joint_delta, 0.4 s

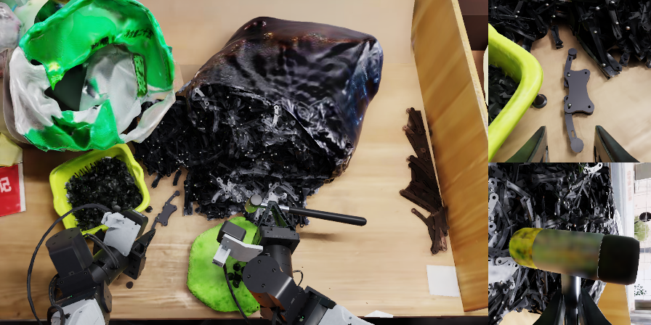R joints 53 79 25 32 51 -62, 303 -36 142, 97 -1 -23, 23 -18 96, 11. L joints 21 76 17 14 40 34, 297 217 46, 73 -41 -54, -49 -87 -1, 32. Camera 42 30 890, 43 -2 -90, -2 -100 1

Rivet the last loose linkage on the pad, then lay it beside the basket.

R500500500500500500489 L478608465627473481501
